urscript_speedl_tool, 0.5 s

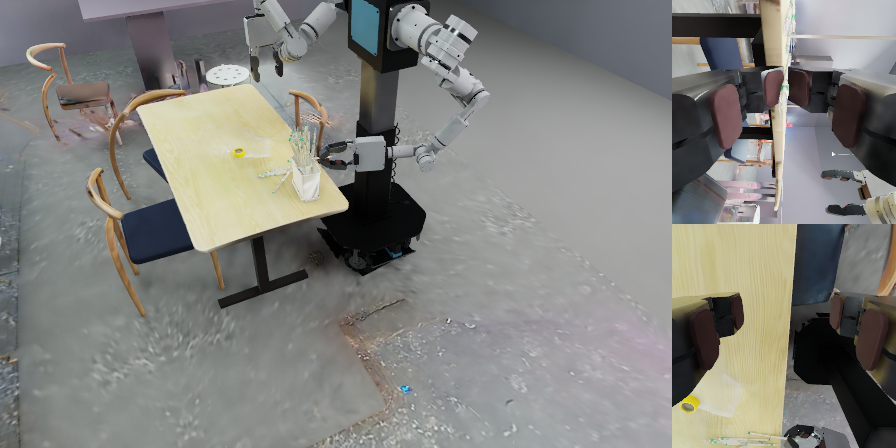R -323 1017 2156, 1 100 0, 89 -1 46, 101. L -72 1180 1717, -99 3 -10, -3 -100 1, 15. Camera 1186, 0 67 74, 100 0 0

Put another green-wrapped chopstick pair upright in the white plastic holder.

speedl(in_tool([0.000, 0.000, 0.000, 0.00, 0.00, 0.00]), a=5) # right
rq_move(0) # right
speedl(in_tool([0.002, 0.020, 0.009, -0.01, 0.00, 0.00]), a=5) # left
rq_move(217) # left
